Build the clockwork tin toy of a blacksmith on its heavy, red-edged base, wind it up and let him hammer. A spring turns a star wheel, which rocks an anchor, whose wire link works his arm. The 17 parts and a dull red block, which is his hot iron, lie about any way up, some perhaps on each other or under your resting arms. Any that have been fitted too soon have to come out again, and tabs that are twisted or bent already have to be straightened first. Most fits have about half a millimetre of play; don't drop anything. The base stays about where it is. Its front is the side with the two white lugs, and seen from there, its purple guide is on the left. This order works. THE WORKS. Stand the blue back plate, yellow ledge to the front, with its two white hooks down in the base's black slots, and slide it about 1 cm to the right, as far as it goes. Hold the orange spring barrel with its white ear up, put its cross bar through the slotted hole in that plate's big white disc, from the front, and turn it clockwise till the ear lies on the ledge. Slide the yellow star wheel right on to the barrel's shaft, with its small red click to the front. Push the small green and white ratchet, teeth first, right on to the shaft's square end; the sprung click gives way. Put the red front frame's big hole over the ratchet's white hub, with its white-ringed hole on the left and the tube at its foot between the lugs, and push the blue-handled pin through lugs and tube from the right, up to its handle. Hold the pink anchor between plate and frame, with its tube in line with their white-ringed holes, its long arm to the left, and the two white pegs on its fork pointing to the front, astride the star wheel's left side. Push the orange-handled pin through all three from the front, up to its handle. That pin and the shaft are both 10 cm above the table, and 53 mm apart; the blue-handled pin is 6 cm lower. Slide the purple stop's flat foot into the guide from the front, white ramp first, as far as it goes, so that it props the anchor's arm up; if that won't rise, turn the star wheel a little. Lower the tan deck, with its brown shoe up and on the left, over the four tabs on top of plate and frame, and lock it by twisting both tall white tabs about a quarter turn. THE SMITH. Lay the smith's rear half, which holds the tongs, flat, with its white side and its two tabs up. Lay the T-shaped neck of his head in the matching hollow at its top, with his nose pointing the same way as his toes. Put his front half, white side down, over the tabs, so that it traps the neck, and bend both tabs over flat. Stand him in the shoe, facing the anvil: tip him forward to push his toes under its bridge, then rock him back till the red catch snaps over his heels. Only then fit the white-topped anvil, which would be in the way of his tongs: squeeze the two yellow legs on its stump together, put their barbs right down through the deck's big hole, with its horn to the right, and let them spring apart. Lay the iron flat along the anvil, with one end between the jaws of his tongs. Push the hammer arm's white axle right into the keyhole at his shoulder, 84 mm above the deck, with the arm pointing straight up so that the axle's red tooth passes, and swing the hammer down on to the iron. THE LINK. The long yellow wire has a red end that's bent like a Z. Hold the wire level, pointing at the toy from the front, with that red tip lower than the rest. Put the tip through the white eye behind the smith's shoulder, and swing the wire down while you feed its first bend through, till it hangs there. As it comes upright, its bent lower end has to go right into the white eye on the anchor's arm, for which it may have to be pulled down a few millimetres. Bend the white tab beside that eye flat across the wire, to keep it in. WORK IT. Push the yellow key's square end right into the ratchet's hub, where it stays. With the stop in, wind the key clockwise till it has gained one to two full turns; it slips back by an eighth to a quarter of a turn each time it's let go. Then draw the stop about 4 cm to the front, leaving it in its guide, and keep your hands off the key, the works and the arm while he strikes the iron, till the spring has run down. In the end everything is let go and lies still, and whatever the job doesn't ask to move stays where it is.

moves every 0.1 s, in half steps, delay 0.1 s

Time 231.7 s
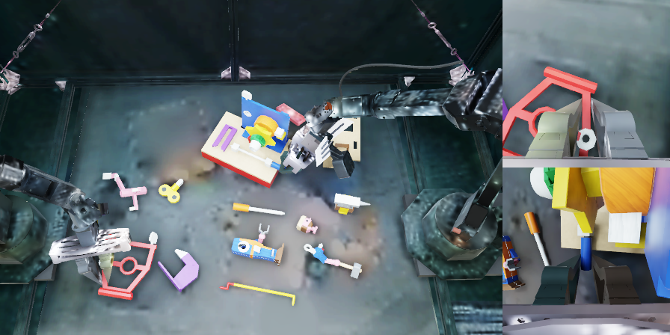C563 R523732367460589478541539582011 L428736306513585449402504482009

R510500496 L501466499
R510502496 L501470499
R509500497 L503476500
R507500496 L501480499
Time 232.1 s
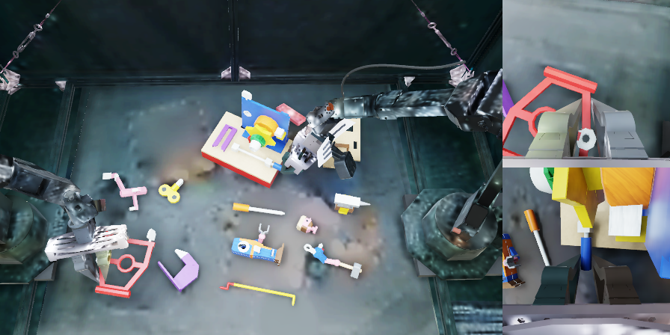C563 R523732366460589478541539582011 L427732306513585449402505482009

R509502497 L503482500
R511500494 L503488500
R516502493 L503494500
R514502494 L503496500
